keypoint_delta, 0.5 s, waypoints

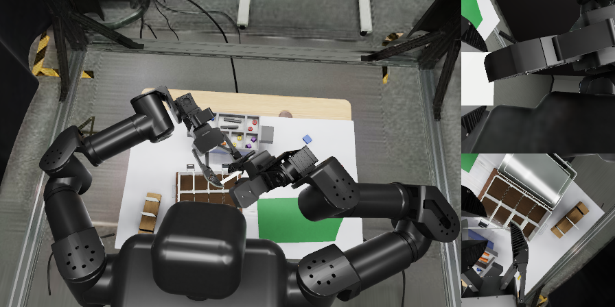R 30 941 258, -47 87 15, -49 -40 77, 28. L 16 971 254, 53 23 -82, -83 -5 -55, 60. Camera 1252, 1 95 32, 100 -1 0

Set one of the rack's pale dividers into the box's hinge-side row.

R490518502486488520513511478 L500500500509501506491499494
